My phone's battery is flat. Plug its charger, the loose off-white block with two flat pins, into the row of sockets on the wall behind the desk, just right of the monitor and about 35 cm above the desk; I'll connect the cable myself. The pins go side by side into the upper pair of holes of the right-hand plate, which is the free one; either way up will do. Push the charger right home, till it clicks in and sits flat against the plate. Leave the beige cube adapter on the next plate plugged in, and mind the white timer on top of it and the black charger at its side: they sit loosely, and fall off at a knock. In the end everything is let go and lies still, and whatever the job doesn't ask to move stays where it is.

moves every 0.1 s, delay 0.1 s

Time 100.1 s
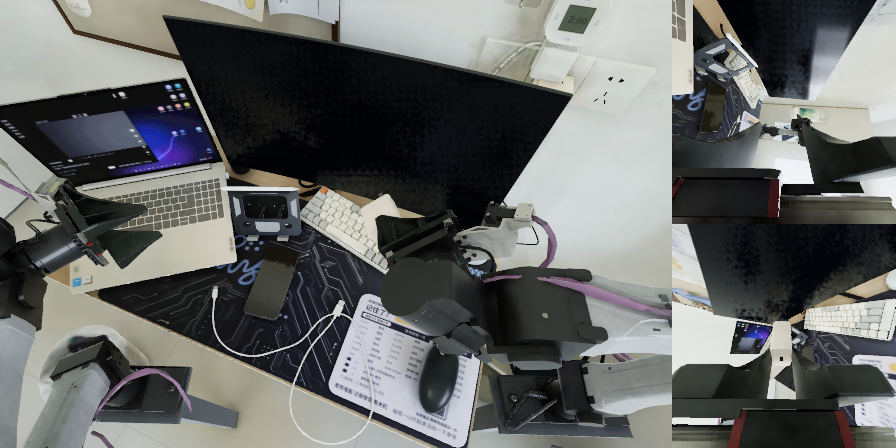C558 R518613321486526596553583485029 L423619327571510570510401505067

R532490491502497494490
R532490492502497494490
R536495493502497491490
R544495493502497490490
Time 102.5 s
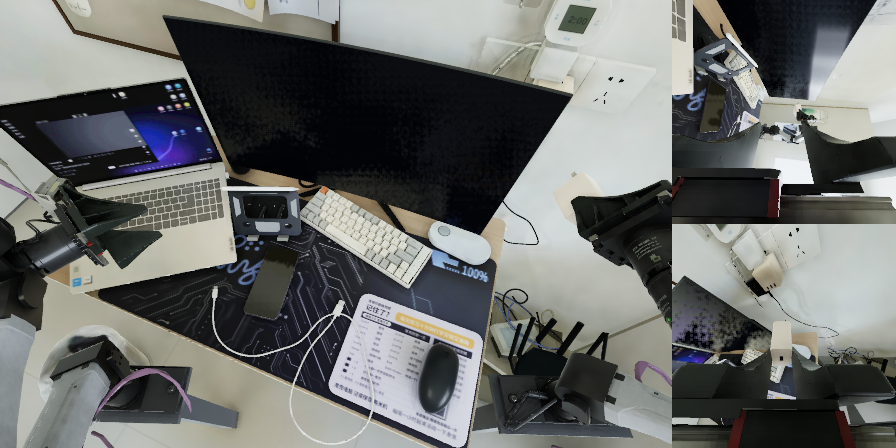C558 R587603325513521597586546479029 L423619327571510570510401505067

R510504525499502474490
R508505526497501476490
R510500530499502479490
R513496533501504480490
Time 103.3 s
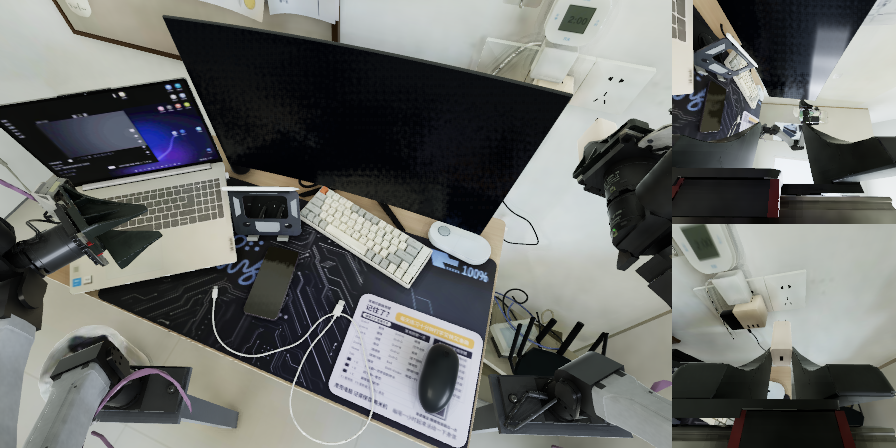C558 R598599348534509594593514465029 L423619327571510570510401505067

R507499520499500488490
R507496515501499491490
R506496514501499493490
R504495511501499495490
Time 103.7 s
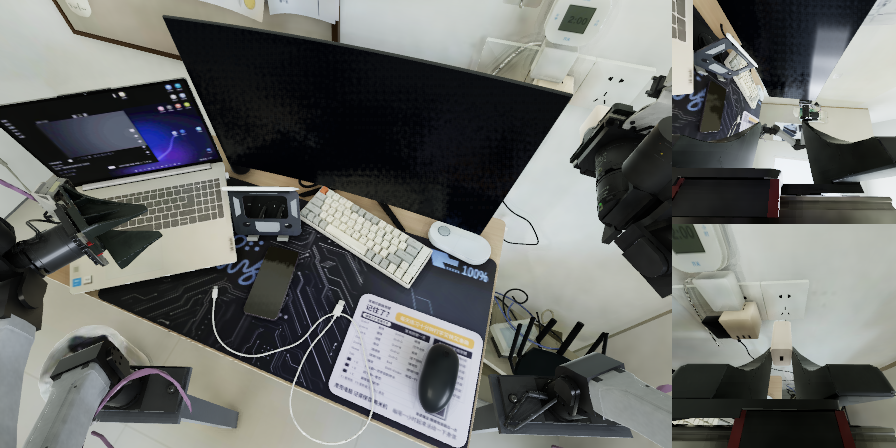C558 R601599356537507593593504462029 L423619327571510570510401505067

R502494509501499496490
R501491506502499497490
R501487506504499498490
R501484506504499498490
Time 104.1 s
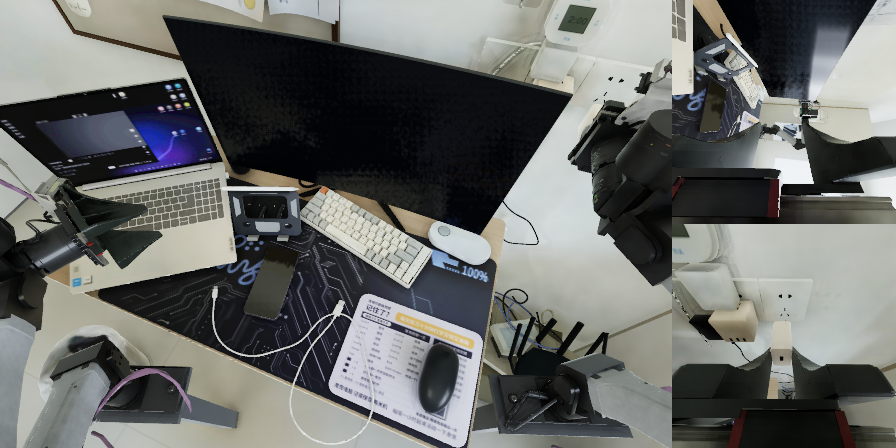C558 R603602359538508592593499462029 L423619327571510570510401505067

R502483506504499499490
R501482506505499499490
R500481503505499499490
R499482501505499499490
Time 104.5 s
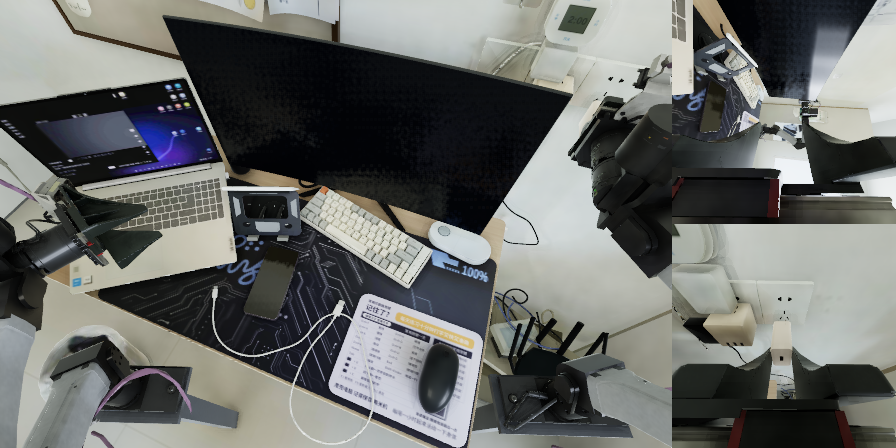C558 R604602361538508592593498462029 L423619327571510570510401505067

R499482500505499499490
R499482499505499500490
R499482499505499500490
R499482499505499500490
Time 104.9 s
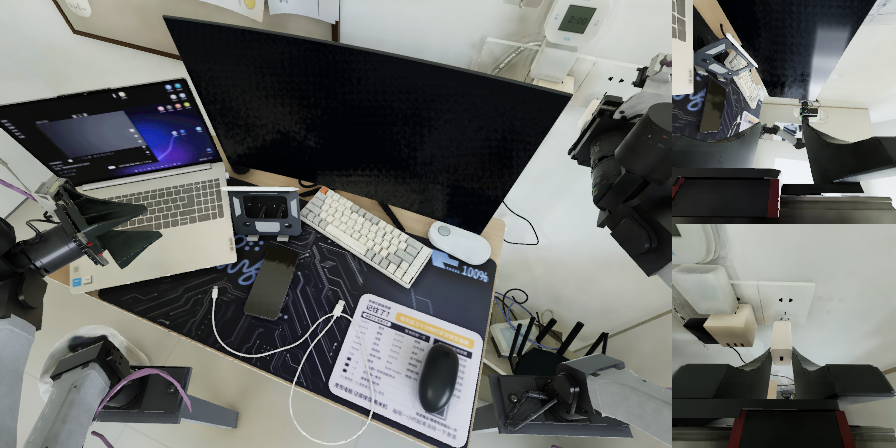C558 R604601362537508592593498463029 L423619327571510570510401505067

R499483499505499500490
R499483499505500500490
R499483499505500500490
R500483499505500500490
R500483498505500500490
R499483498505500500490
R499483498505500500490
R500483498505500500490
R499483498505500500490
R499483498505500500490
R499483498505500500490
R500483498505500500490
R500483498505500500490
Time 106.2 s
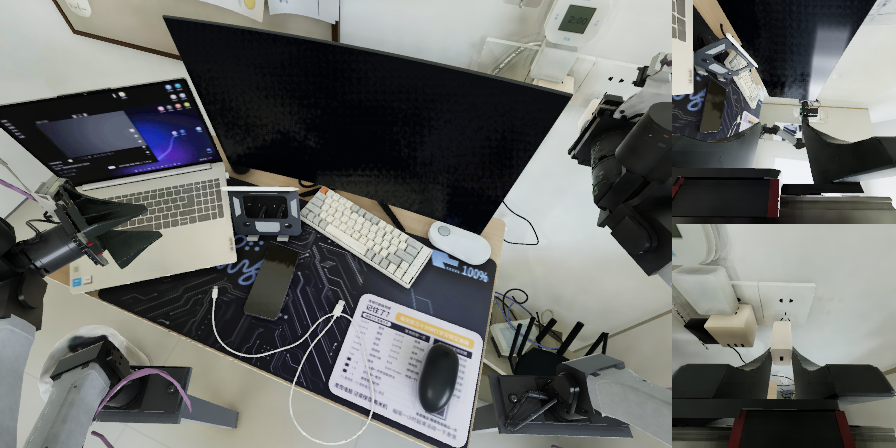C558 R604601362537508592593498463029 L423619327571510570510401505067

R499484498505500500490
R499486498504500500490
R500487498504500500490
R499487498504500500490
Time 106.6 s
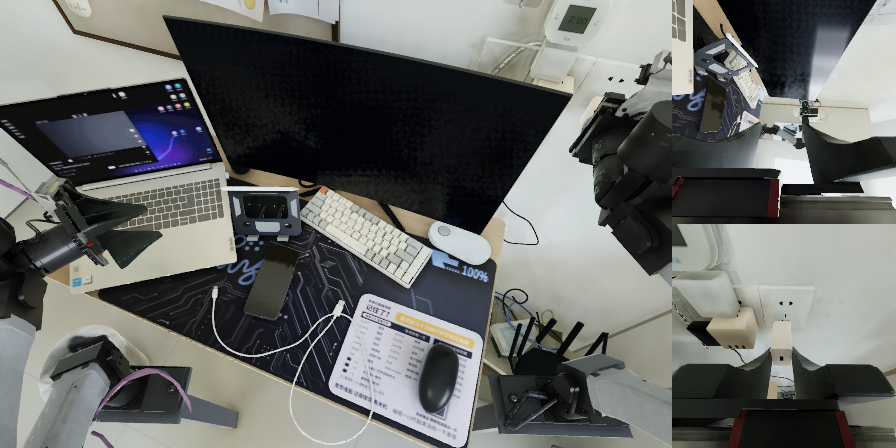C558 R604600362537507593593499463029 L423619327571510570510401505067

R499488498504500500490
R500488498504500500490
R499488498503499500490
R499488498503499499490
R500488498503500500490
R500489498503500500490
R499489498503500500490
R500489498503500500490
R500489498503500500490
R501486499504500499490
R503482500505500499490
R504480500505501499490
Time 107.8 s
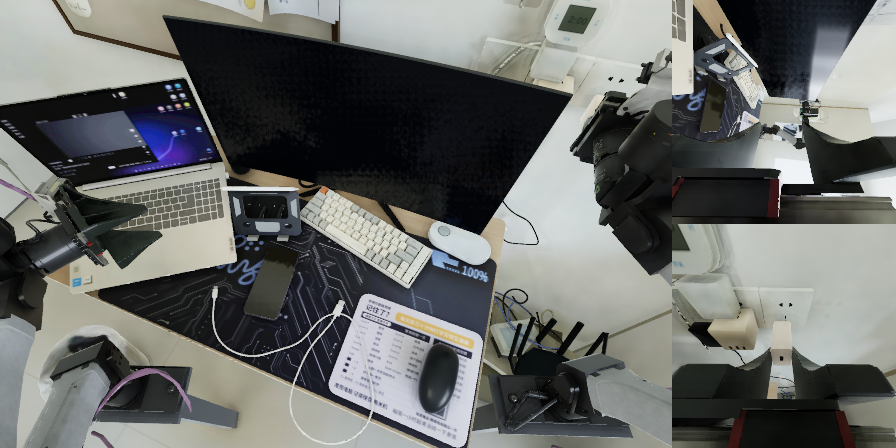C558 R604599362537506593593499463029 L423619327571510570510401505067

R504480501505501499490
R503483501504500499490
R503485500504500499490
R501487500504500499490
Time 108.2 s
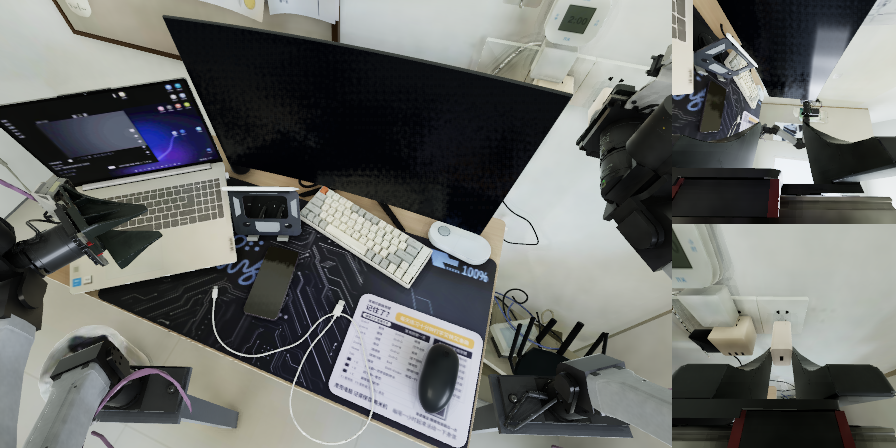C558 R606597362539504592592499461029 L423619327571510570510401505067

R499488500503499499490
R499489500503499499490
R499490499
R499490499
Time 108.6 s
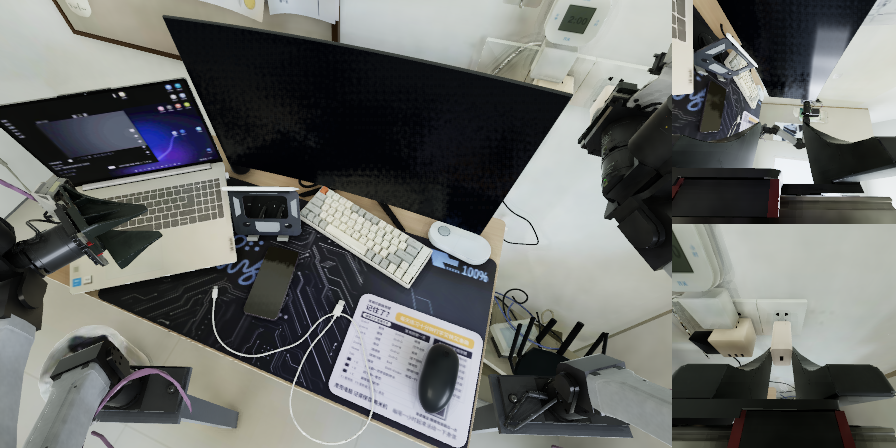C558 R606596363538503592592499462029 L423619327571510570510401505067

R499490499
R499490499
R499490499
R499490499
R499491499
R499493499
R500496499
R500496499
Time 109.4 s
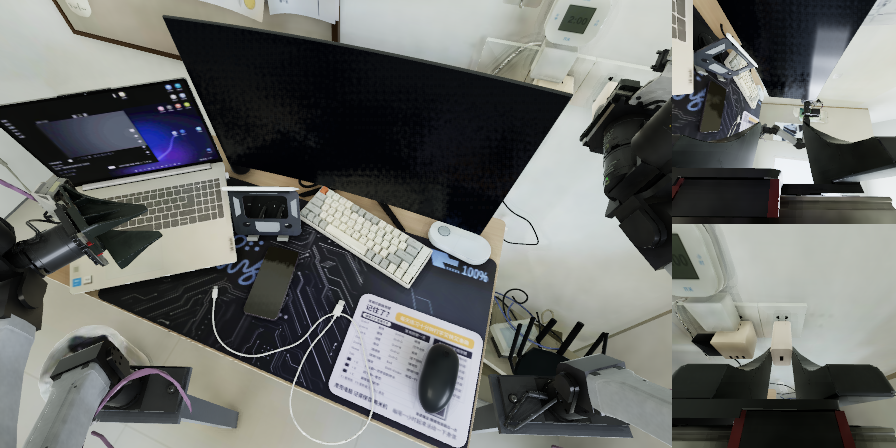C558 R605594363538502592592499462029 L423619327571510570510401505067

R500497499
R500497499
R500497499
R500497499
R500497499
R500497499
R500497499
R500497499
R500497499
R500498499
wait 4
R501499500
R502499502
R502498503
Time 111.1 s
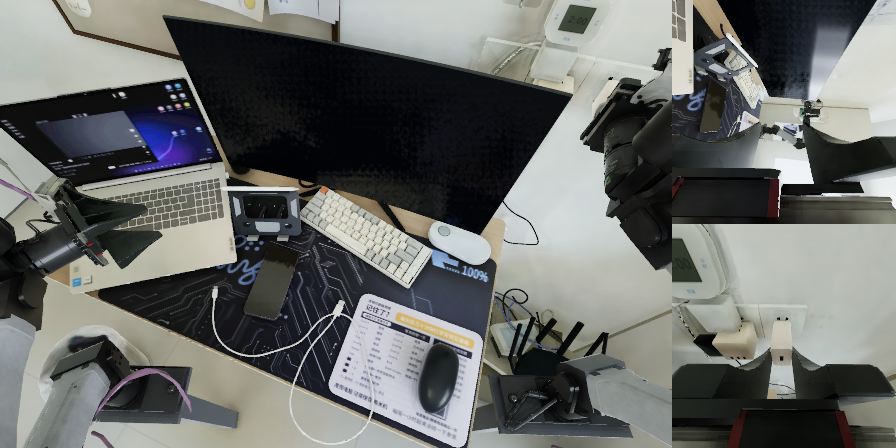C558 R606594363538501593593499462029 L423619327571510570510401505067

R502498504501501501490
R502498506
R502501507
R502503507
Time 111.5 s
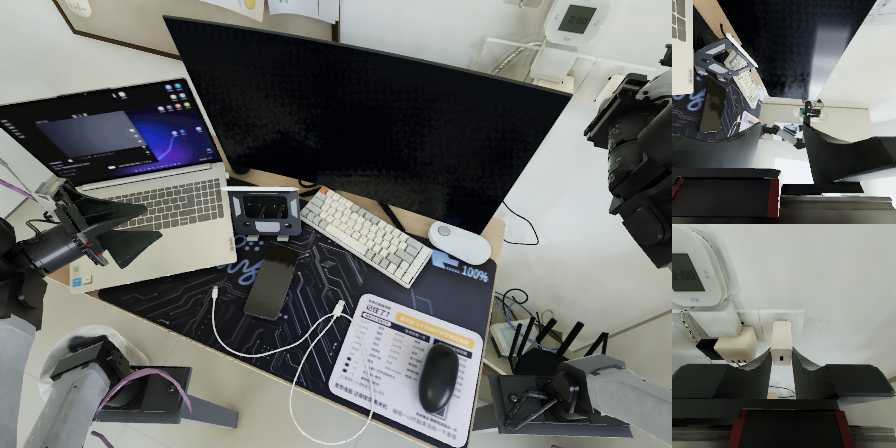C558 R606591363538499593593500462029 L423619327571510570510401505067

R502506507
R502508507
R501509506
R501509507
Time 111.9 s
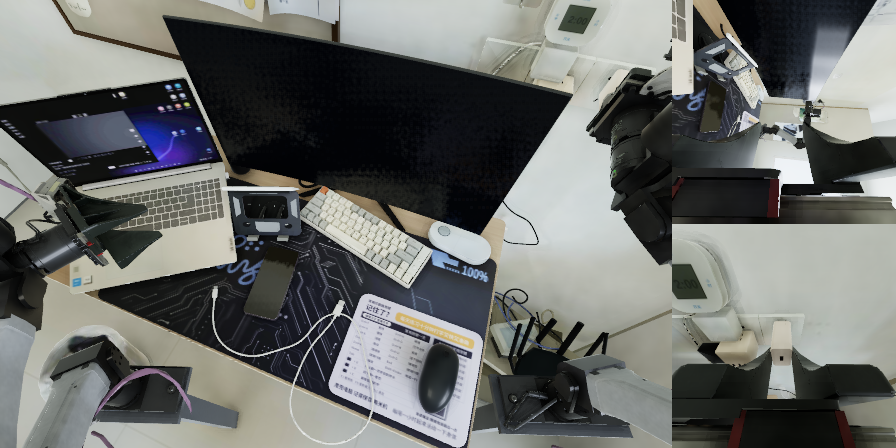C558 R606590364538498592592501462029 L423619327571510570510401505067

R500500500500500500490
R500500500
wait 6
R499500497499500499490
R497500494499499498490
R497501493
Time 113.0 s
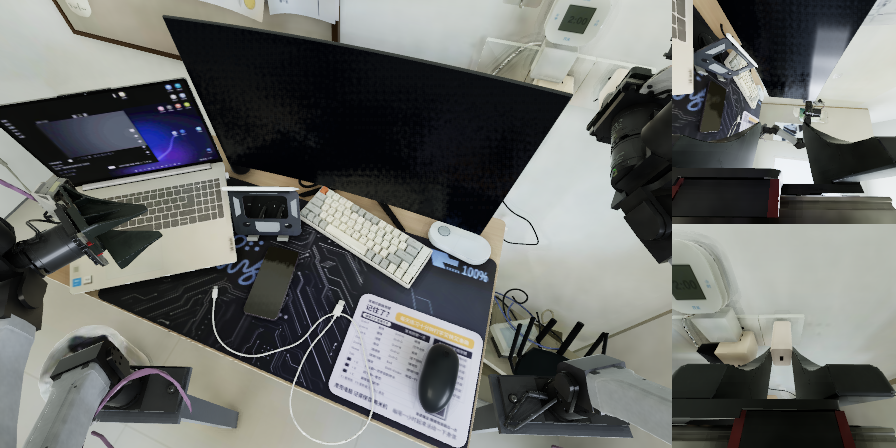C558 R607590364538498592592501462029 L423619327571510570510401505067

R497503493498500499490
R497510497496500500490
R496515500494500500490
R497515502495500501490
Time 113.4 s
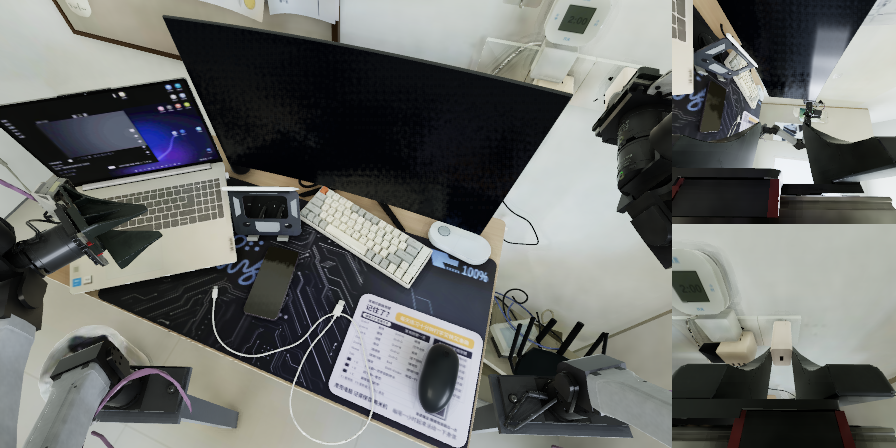C558 R607589362538497592592500462029 L423619327571510570510401505067

R497514503495501501490
R497513503496501501490
R497513504496501501490
R497511504497500501490
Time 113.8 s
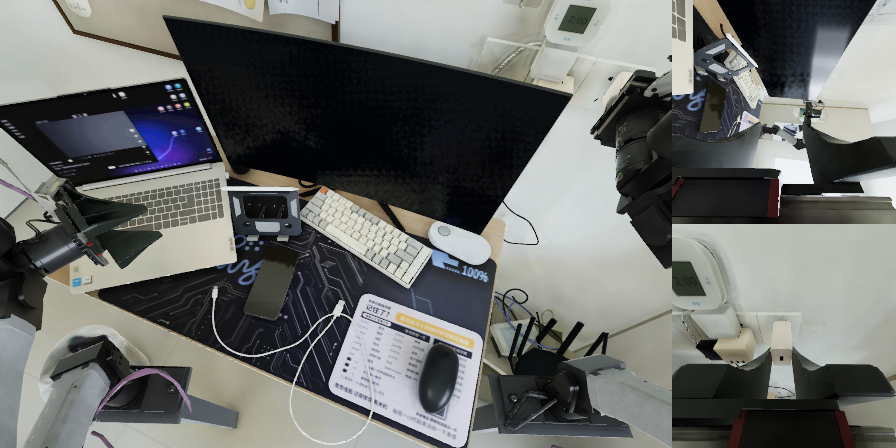C558 R607590362538499592592499462029 L423619327571510570510401505067

R497511504497500501490
R497511503497500501490
R497511503497501501490
R498511503497501501490
R498511503497501501490
R497511503497500501490
R497511503497500501490
R497511503497500501490
R497511503497501501490
R498511503497501501490
R497510503497500501490
R497509502497500501490
R497509502497500501490
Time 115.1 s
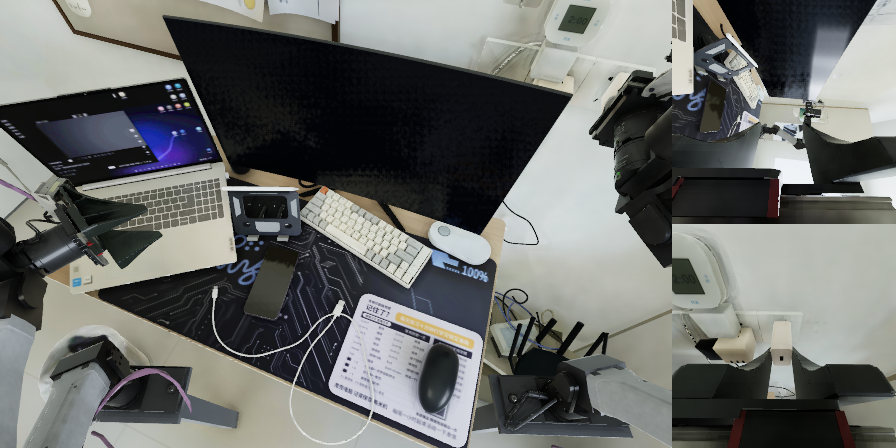C558 R607591362538500592592498462029 L423619327571510570510401505067

R498508502
R497507502
R497507502
R498507502
R497507502
R497507502
R498507502
R498507502
R497507502
R498507502
R498507502
R496509503498499502490
R496512505497499503490
R496513505497499503490
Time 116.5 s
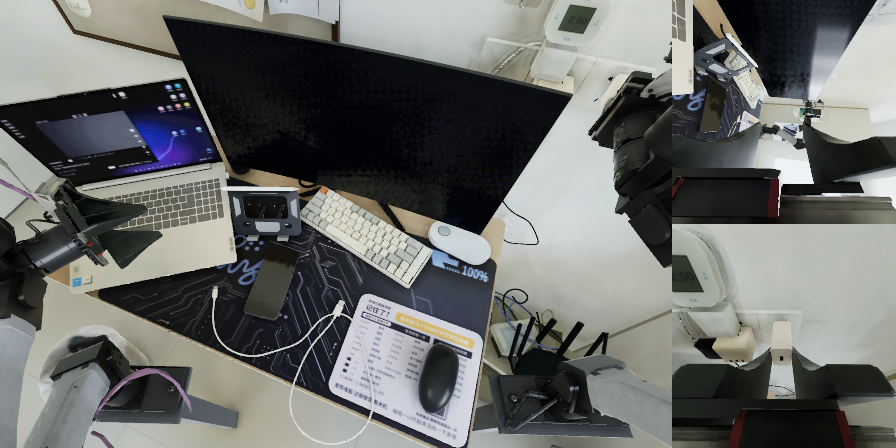C558 R607591362538500592592499462029 L423619327571510570510401505067

R495513505496498502490
R496511504497498502490
R496509503497499502490
R497508503
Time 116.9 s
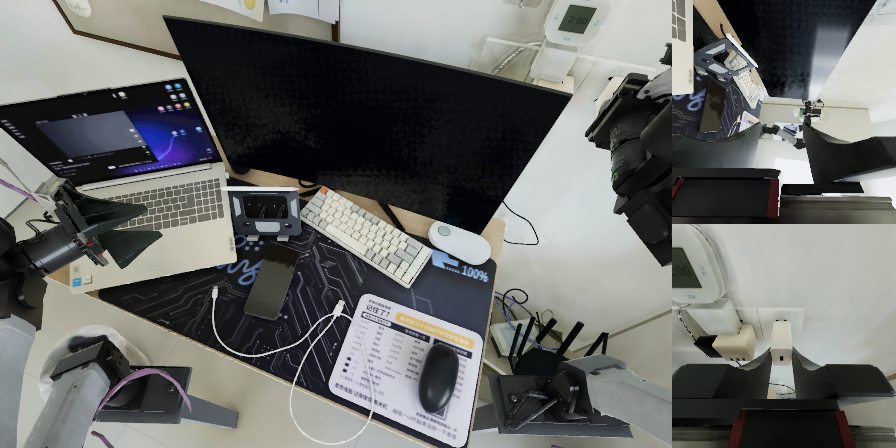C558 R606592363537502593593499463029 L423619327571510570510401505067

R498507503
R498506503
R498505502
R498505502
R498505502
R498505502
R498505502
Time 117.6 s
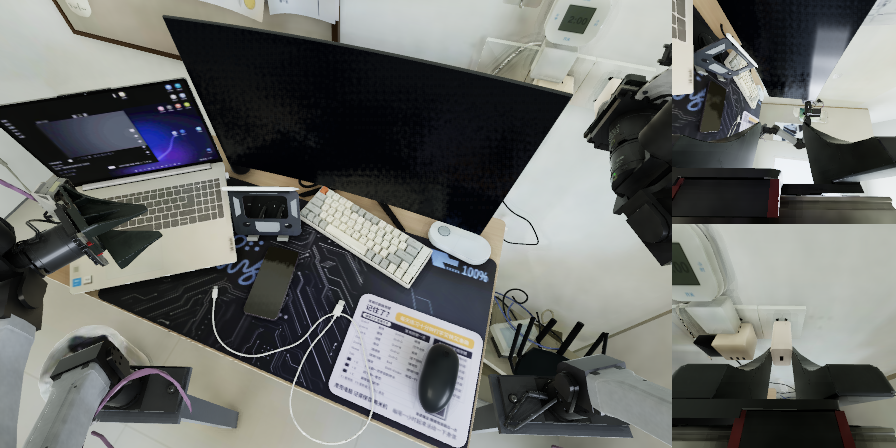C558 R606593363537503593593499463029 L423619327571510570510401505067

R498504502
R498502502
R499502502
R499501501
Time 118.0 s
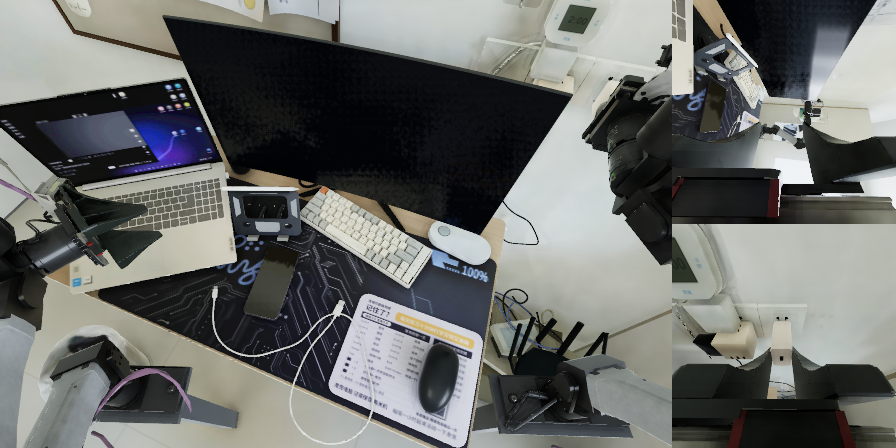C558 R606594363537504593593500463029 L423619327571510570510401505067

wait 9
R500499501
R501499501501500500490
R501498500
R501498500
R501497500502500500490
R500496500
R500496500
R501495500503500500490
R500495500503500500490
R500494499503500500490
R501496500
